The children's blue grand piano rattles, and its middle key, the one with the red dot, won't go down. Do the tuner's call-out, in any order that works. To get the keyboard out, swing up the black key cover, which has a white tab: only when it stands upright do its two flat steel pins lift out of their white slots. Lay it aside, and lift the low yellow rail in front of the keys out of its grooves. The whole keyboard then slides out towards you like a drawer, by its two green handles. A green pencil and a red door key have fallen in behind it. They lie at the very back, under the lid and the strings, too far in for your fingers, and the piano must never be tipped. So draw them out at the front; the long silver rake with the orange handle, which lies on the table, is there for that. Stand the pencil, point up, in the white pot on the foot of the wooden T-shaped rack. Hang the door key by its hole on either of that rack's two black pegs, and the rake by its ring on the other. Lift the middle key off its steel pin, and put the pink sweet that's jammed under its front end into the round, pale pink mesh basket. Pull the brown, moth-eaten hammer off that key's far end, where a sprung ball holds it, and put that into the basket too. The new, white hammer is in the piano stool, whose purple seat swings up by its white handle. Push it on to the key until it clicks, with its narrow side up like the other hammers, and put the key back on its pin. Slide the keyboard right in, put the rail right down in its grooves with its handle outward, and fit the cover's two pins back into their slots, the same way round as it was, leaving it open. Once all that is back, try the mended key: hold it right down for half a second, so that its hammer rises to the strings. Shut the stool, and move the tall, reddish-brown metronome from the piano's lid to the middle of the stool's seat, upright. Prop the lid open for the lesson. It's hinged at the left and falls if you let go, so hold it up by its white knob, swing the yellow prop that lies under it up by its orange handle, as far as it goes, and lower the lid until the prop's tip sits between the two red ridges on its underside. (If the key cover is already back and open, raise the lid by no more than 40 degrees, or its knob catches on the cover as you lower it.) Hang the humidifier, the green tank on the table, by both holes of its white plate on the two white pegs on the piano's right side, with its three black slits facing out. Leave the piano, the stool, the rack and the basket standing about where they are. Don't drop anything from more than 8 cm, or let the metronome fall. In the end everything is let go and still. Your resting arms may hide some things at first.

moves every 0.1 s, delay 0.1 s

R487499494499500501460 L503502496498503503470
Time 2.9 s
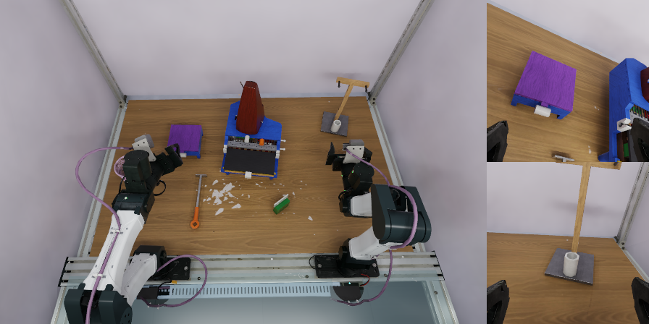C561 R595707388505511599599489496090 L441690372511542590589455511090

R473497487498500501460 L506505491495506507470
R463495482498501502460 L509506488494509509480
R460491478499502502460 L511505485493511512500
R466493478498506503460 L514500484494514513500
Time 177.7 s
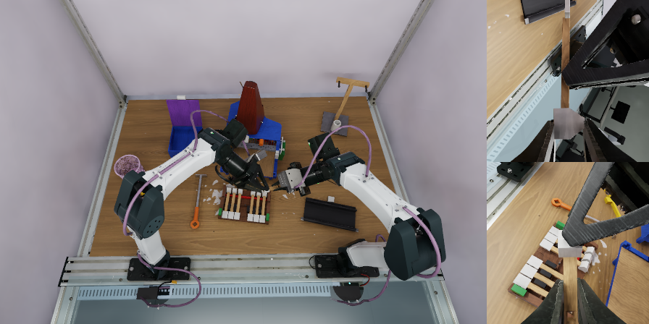C561 R527698341417556490469469590009 L522694336574552458553416489020

R499498500 L501499502
R498498500
R498498500
R498499500 L501500501501500499521
R499499500 L501500501501500499521
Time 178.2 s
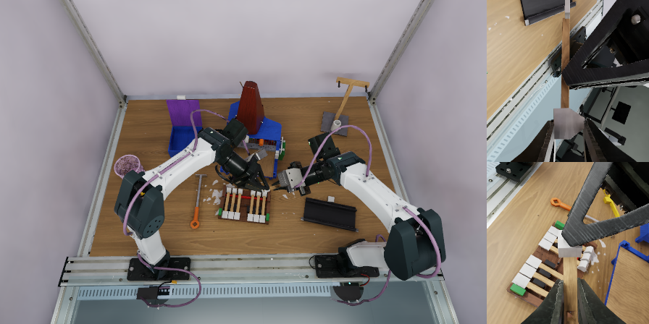C561 R527698341417556491469469590009 L522694336574552458553416489020

R499499500 L501500501501500499519
R501503501 L498500497
R503506501499501497492 L496500495497500502500
R503506501499501497492 L496500495497500502500
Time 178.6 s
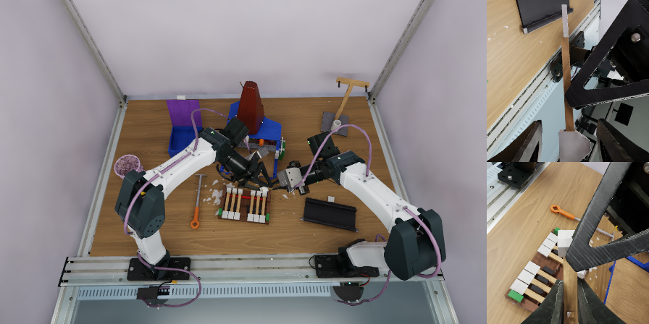C561 R525696340416553489468467589009 L524694338576552460551415486039

R503506501499501497492 L496500495497500502500
R503506501499501497492 L496500495497500502500
R503505501 L496500495
R503504501 L497499497
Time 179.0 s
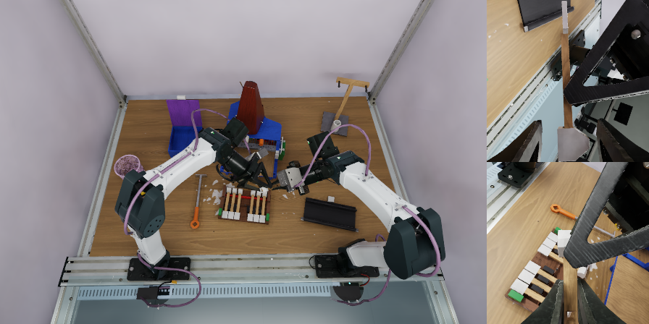C561 R525696341416553489468468589009 L523694338575552459551415487039

R503503501 L498499498
R502502501 L499499499
R502501501
hold
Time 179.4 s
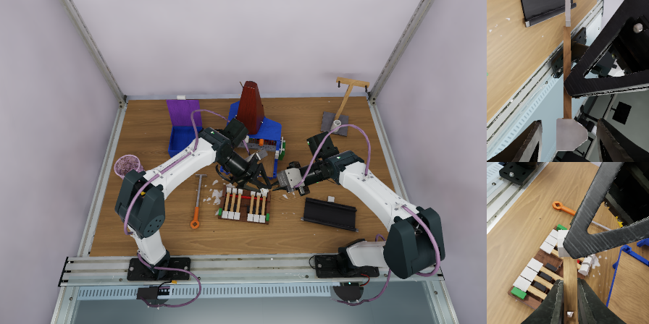C561 R526698340417555489467469589009 L523695337575552458553416489039

hold
hold
hold
L487492496
L474486492
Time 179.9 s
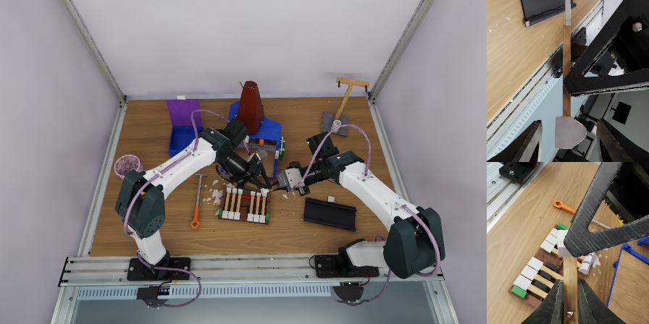C561 R526698340417555489467469589009 L523695337575552458553416489039

L475486491
L467483488
L464486485498502499500
L470494486496502500500
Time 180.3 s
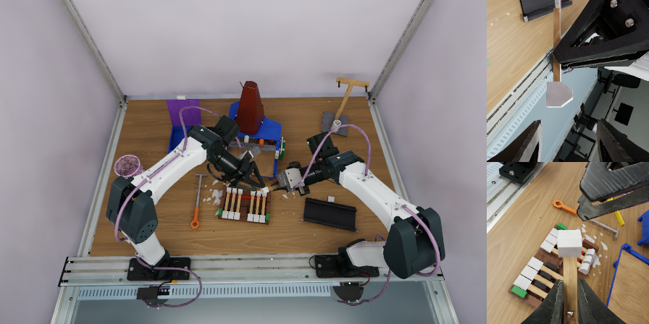C561 R526698340417555489467469589009 L516689335575552461552415486039

R497502501499506500492 L471499501500499503516
R495505502497511500492 L474503515504496506516
R495507503496515500492 L475505524507494507511
R493510501494518500492 L473504534512493509500
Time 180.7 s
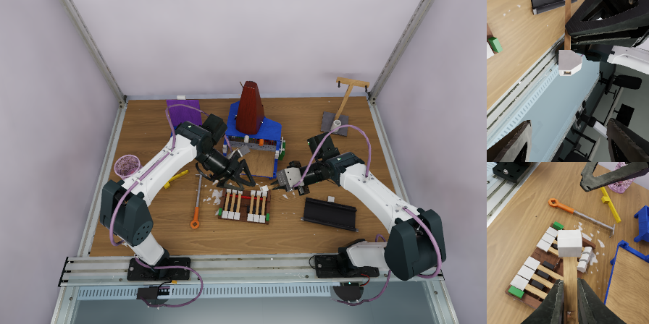C561 R526698341417556493472470591009 L508687336575555463554417487055

R492510503494520500492 L473504538515493510500
R492510505494520500492 L474505537514493511500
R492510507494521500492 L473508540514492512500
R492509509494522500492 L472510541514492513500
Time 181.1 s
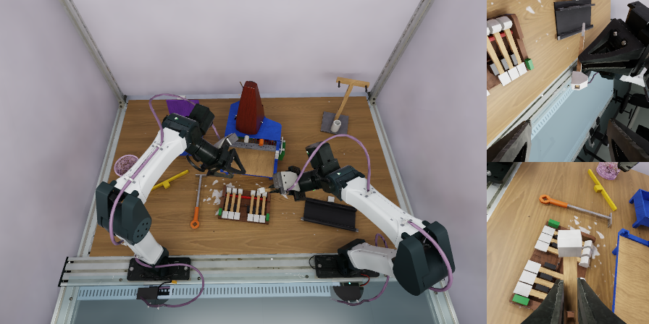C561 R524701340418557502485475596009 L501687347574564477561423482055

R493510509494521500492 L473510540513492512500
R493509509494522500492 L472511543513492512500
R494509510495523500492 L472512545514491513500
R494509508495523500492 L474511545514492512500
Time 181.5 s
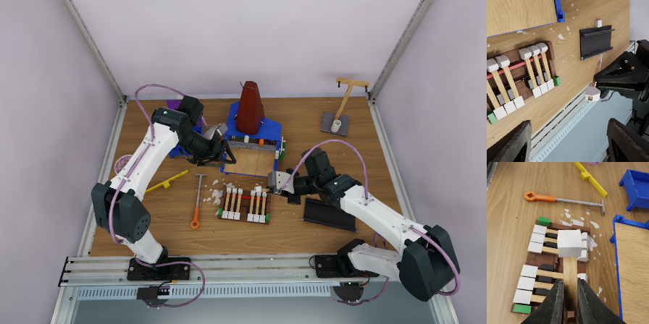C561 R522704341420559512501481598009 L493687357568572491570432479055

R495509509495524501492 L474510548515491512500
R495508510496525501492 L473509551517491512500
R496507510496524501492 L474508550516491511500
R496507511496524501492 L472508552517491512500
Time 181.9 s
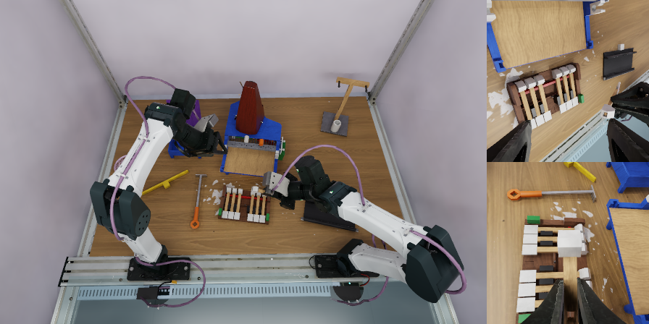C561 R520708341425563522518487597009 L485689367561579505578441478055

R496507511496525502492 L472507554518491512500
R497507511497524502492 L473506553517491512500
R496510510496525502492 L472505554518491512500
R497511511496526501492 L471504556519490512500
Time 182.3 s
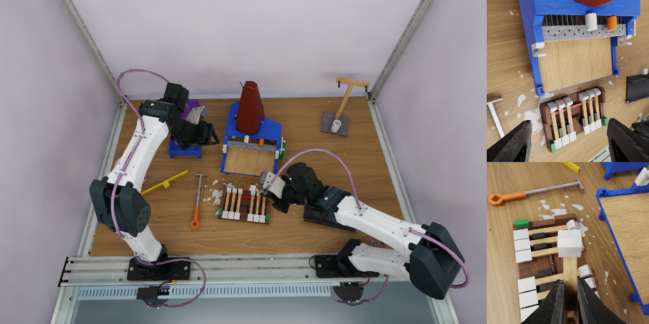C561 R518709342431565532534491593009 L478690378552583519585452478055

R497512511496525501492 L472504554518491512500
R497511511496525501492 L470503556519490512500
R497509512497526502492 L469503557519490513500
R496505513498525503492 L470501555519490512500
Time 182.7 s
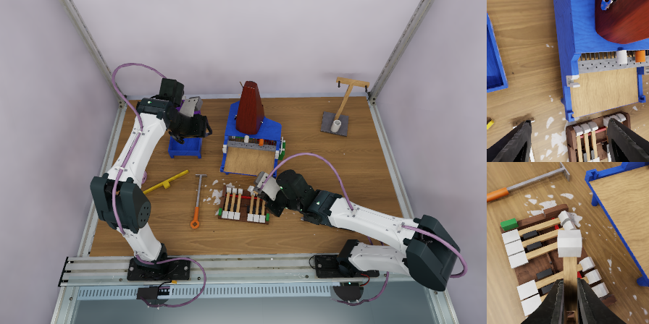C561 R517714342440569539550495586009 L471691389542584534591463480055

R494502513498525503492 L469500557519489512500
R493498515499526504492 L468499558520489512500
R493496514499525504492 L469499556519490512500
R495500512498526503492 L468498558520489513500
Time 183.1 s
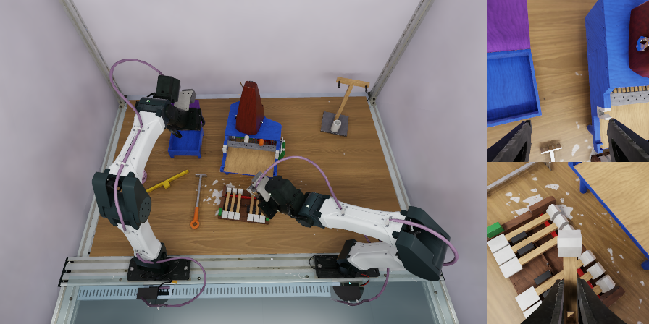C561 R515717343449573546565497576009 L463692400530583547595474484055

R497503511498526502492 L467497558520489513500
R498504510498525501492 L468495556520489512500
R499505509498525501492 L467494557521488512500
R500504509498525501492 L466492557521488512500
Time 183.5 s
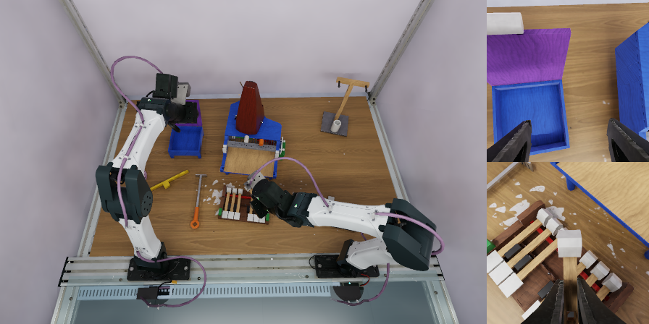C561 R513720344459575551578500563009 L456694412518579559598485489055

R500504508498525501492 L467491555521489512500
R501502507500520501492 L473492544517491510500
R501504507499522500492 L480490532513493507500
R500506507498526499492 L486488523510495505500
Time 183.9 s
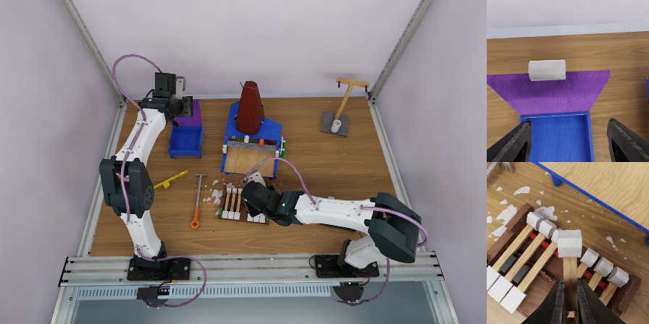C561 R511722345468578554587502548009 L449695422508573568600495495055

R497508507497530499492 L490489518509496504500
R498511506496532498492 L491492517508497503500
R503512505497531498492 L491494515506497503500
R506510504498529497492 L492496513505497502500
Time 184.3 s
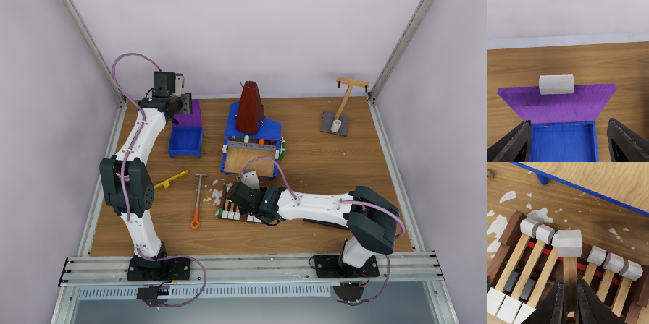C561 R507725346481582553596504528009 L448693425505570572600497496055

R507508503499526497492 L494498509503498502500
R507507503499524497492 L496497505503499501500
R506506503500522497492 L499496502
R506506503500521496492 L500497500
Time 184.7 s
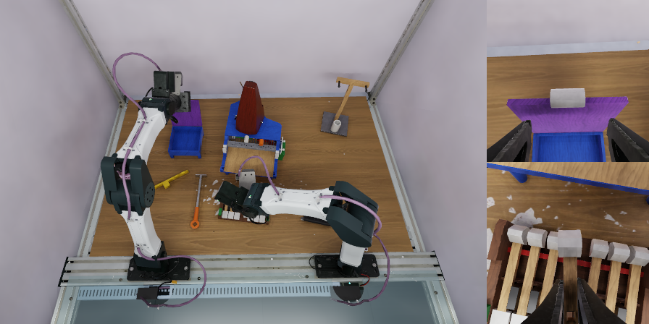C561 R506728346494586551600504506009 L446693427502567574600499498055

R507505502501518496492
R509503501502513496492 L501500498
R511501500504509496492 L501501498
R510499501505506496492 L501501498
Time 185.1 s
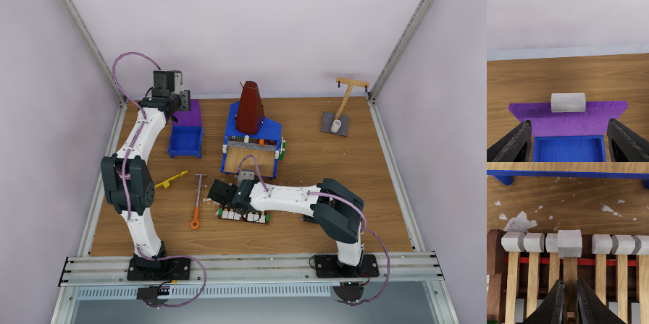C561 R505730347501588548600503492009 L446692428502566575600499498055

R507498502505504497492 L501501498
R506498503505503497492 L501501498
R505498503506502497492 L501501498
R504498503505502497492 L501501498
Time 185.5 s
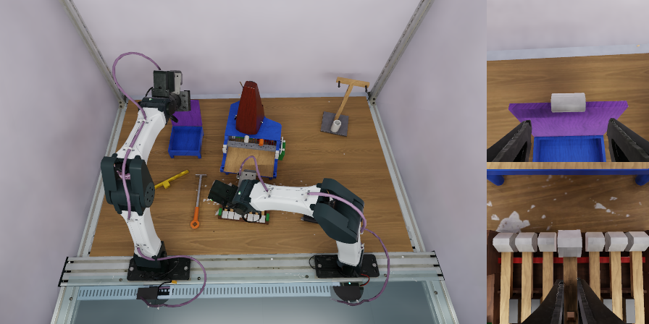C561 R506730346503588548599503489009 L446692428502566575600499498055

R503499503504501498492 L501501498
R503500502502501498492 L501501498
R503500502 L501501498
L500501498
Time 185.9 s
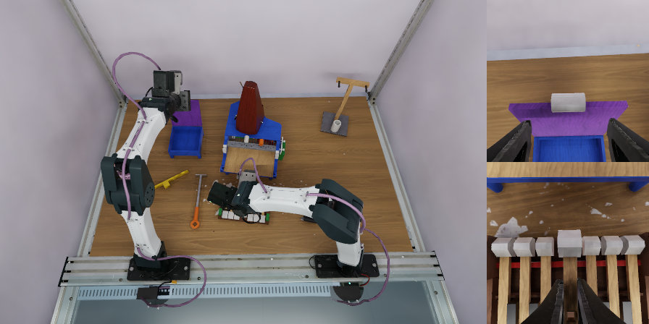C561 R507729347505586551599501488009 L446692428502566575600499498055

L500501498
L500501498
L500501498
R499506500 L500501498
R498510500 L500501498
R498513500499499501492 L500501498
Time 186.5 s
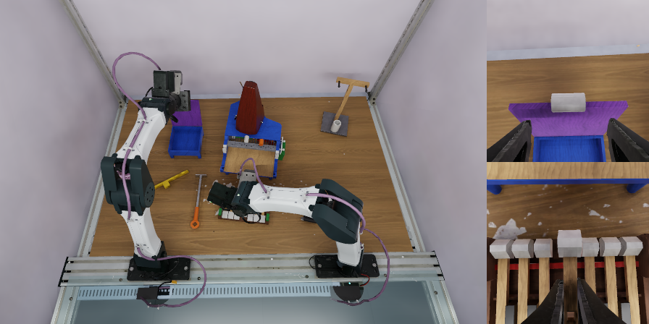C561 R507729347506586551599501488009 L446692428502566575600499498055

R498514500 L500501498
R498511499
R499512499
R500513499 L500498499
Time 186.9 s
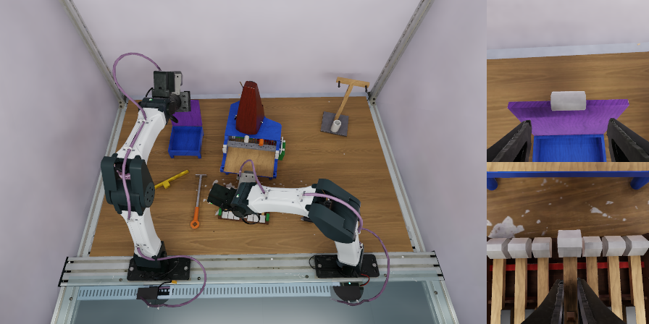C561 R507732347506586551599500488009 L446693428502567574600499498055

R500515499 L500498499
R500514499 L500498499
R500511499 L500498500
R500508499
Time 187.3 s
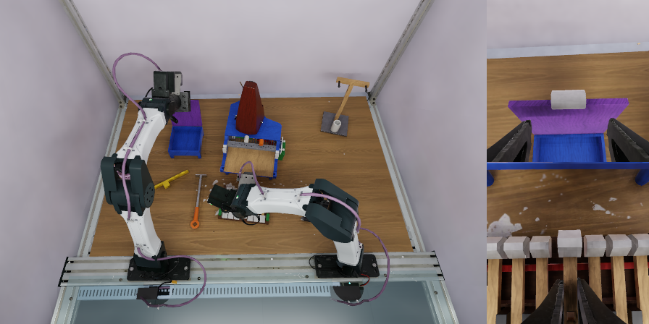C561 R507734347506586551599500488009 L446693427502567574600499498055

R501506498
R501506498
R501505498
R499503499
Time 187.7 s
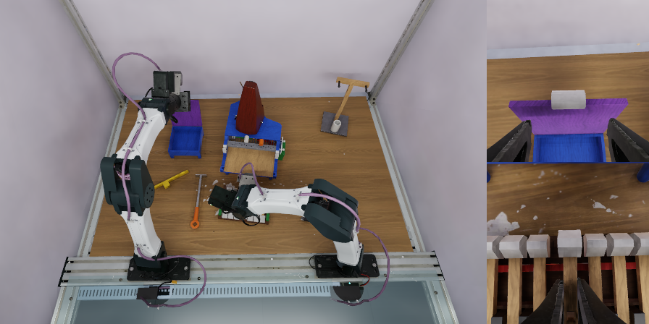C561 R507735347506586551599500488009 L446692427502567574600499498055

hold
hold
hold
R501501498
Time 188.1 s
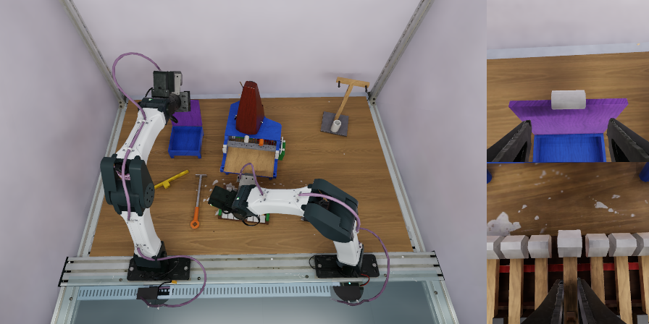C561 R507735347505585552599501488009 L446692427502567574600499498055

hold
hold
hold
hold
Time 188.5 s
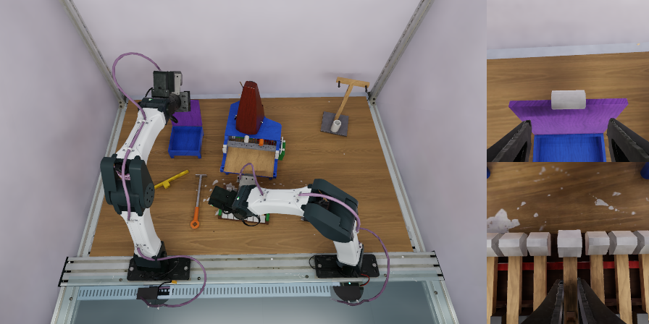C561 R507736347505586551599501489009 L446692427502567574600499498055

hold
R500501502
R499503503500501501492
R499504503
R498505502
R498506501
R499506501
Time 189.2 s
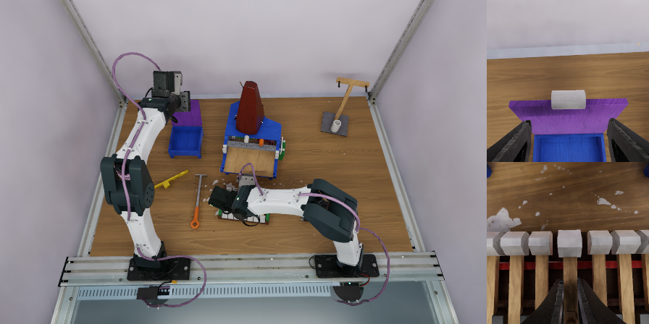C561 R506736347504586551599502489009 L446692427502567574600499498055

R500508501
R499509501
R499508501
R499506501
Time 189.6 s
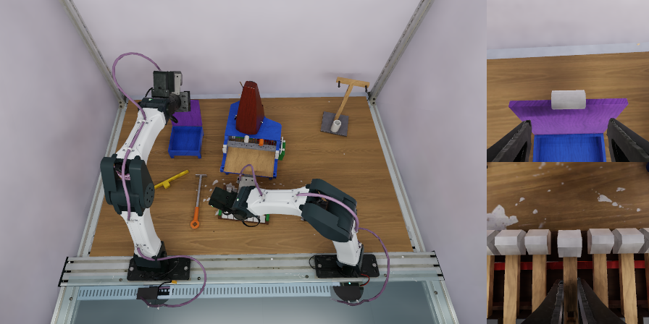C561 R507738347504586550599501489009 L446692427502567574600499498055

R499504501
R499502501
R499502501
R499502501
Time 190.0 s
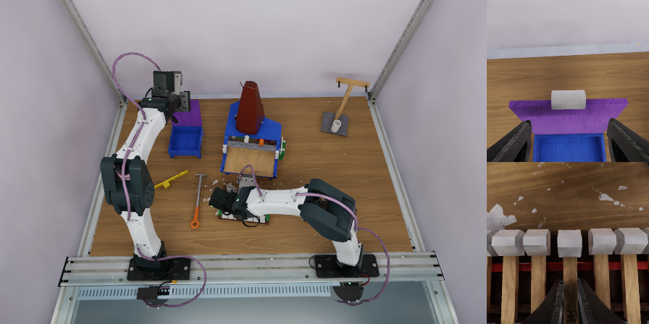C561 R506739347504586551599502489009 L446692427502567574600499498055

R499502501
hold
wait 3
R500499501500501501514
R499499501500501501510
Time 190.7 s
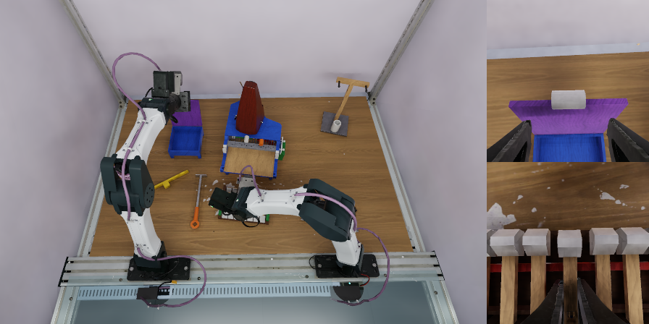C561 R506739347504586550599501489009 L446692427502567574600499498055

R499499501500500501508
hold
hold
hold
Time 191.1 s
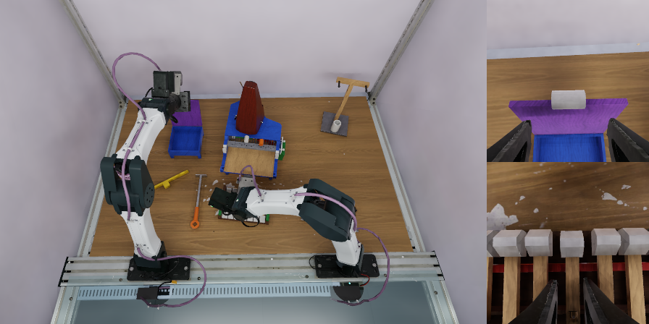C561 R506739347504586551599502489019 L446692427502567574600499498055

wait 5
R501494499 L500507509
R501489499 L500513518
R501489499 L500513518
R500481500 L500517520
R499473500 L499514519
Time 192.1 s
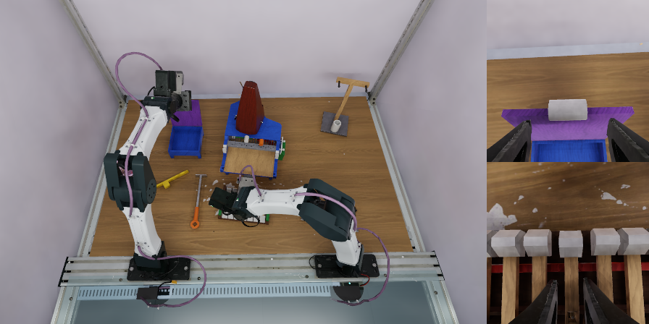C561 R506739347504586550599502489019 L446695430502568574600500498055

R497472501 L499505518
R495467502 L499500515503500499500
R496468502 L500497510503500499500
R497470501 L500494508503500499500
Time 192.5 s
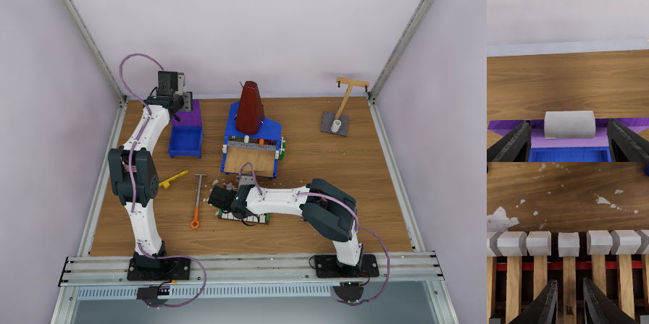C561 R506736347505587550599501489019 L446700433501569572600500498055

R498472501 L500496506
R498473501 L500498505
R497473501 L500499505
R497473501 L500499505
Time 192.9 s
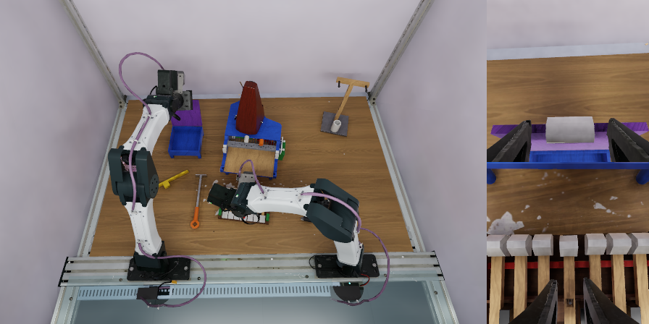C561 R506733347505587550599500489019 L446699434501569573600500498055

R497473501 L500499504
R497477501 L500498503
R498479501 L501498501
R497482501
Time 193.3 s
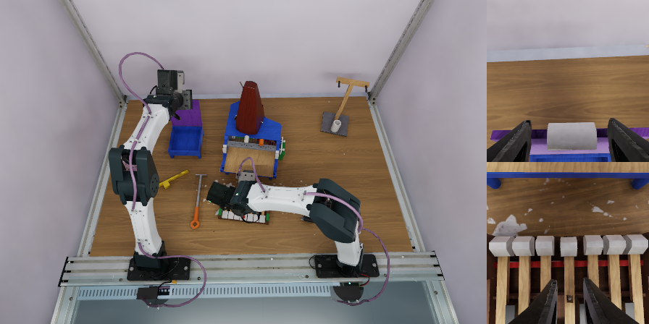C561 R506730347506587550599500489019 L446699435502568573600499498055

R497482501501500503500
R496482501501500503500
R496482502502500503500
R496484502502500503500
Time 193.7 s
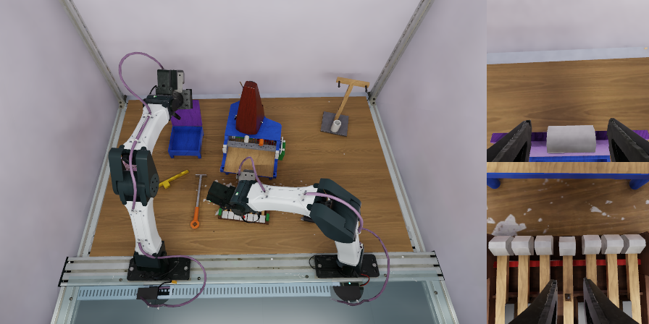C561 R506729347506587549599500489019 L446698435502567574600499498055

R499490501
R500496500
hold
R501502500
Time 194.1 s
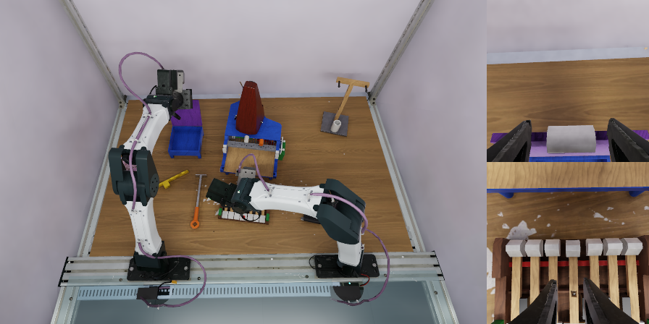C561 R506725347503586550599503489019 L446698435502567574600499498055

R500502501
R500502501
R500502501
R500502501
R500502501
R500502501
R500502501
R500502501
R501502500 L500501499500500500495
R501502500 L500501499500500500495
R501502500 L500500500500500500492
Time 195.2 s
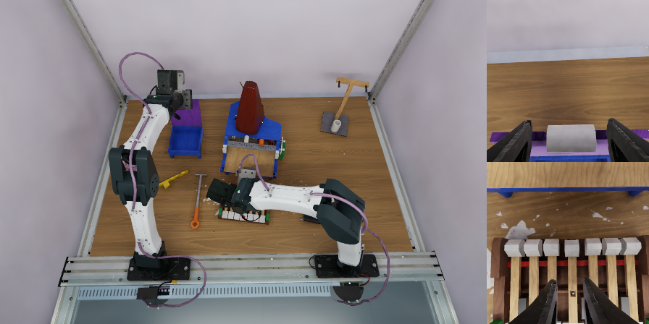C561 R506725347503586550599503489019 L446699435502567574600499498054

R501502500 L500497500501500500492
R501502500 L500496501501500500492
R501502500 L500496501501500500492
R501502501 L500496501501500500492
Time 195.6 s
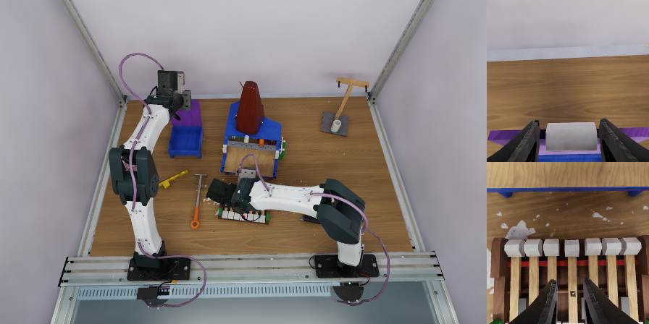C561 R506725347503586550599503489019 L446700435502568573600499498043

R501502501 L500496501501500500492
L500496501501500500492
L500496501501500500492
L500497501501500500492
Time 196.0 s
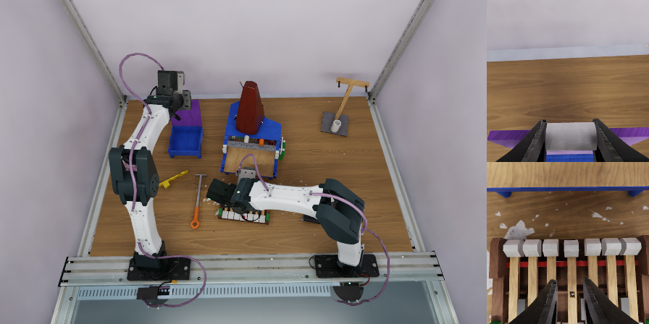C561 R506725347504586550599502489019 L446700435502568573600499498032

L499497501501500500492
L499497501501500500495
L499497501501500500495
L499497501501500500506
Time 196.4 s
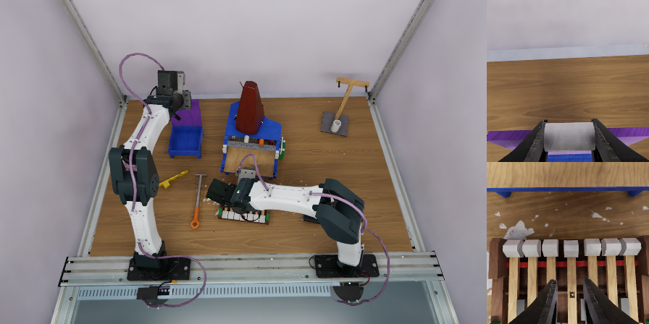C561 R506725347504586550599502489019 L446700435502568573600499498030

L499497501
L499497501
L500497501
L500497501
L500497501
L500497501
L500497501
L500497501
L500497501
L500497501
L500497501
L500497501
L499497486500499501500
L499496472
L498498458499500501500
L498501450
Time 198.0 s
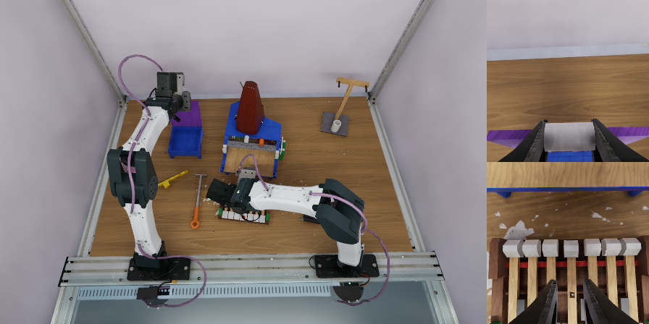C561 R506726347504586550599502489019 L446699432502567574600499498030

L498508451
L499515453
L500523456
L501528457
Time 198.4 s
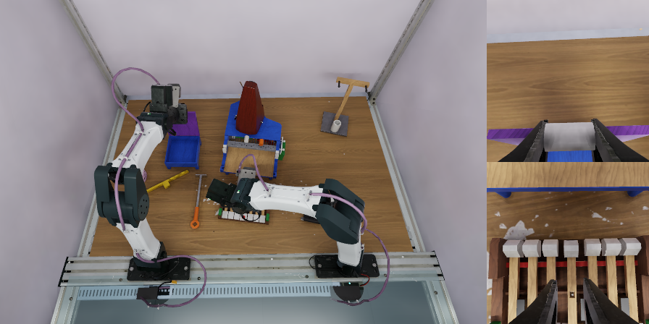C561 R506726347504586550599502489019 L444698417502567574600499498030

L502533459
L502542459495499500500
L502553459493499500500
L502564459489499500500
